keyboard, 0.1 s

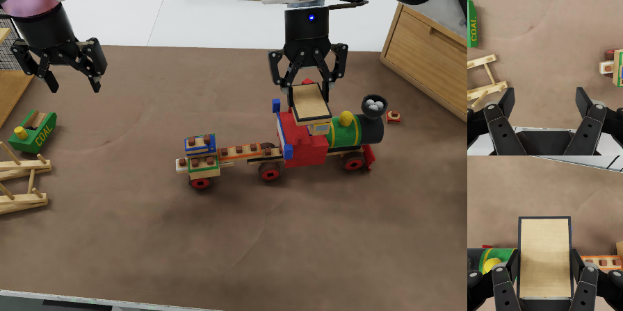R 121 481 499, 6 87 -49, -99 0 -11, 64. L -312 450 516, 0 100 0, 100 0 -4, 78. Camera 703, -3 79 61, 100 4 0

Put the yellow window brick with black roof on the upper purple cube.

R> f3 x40 L> x1
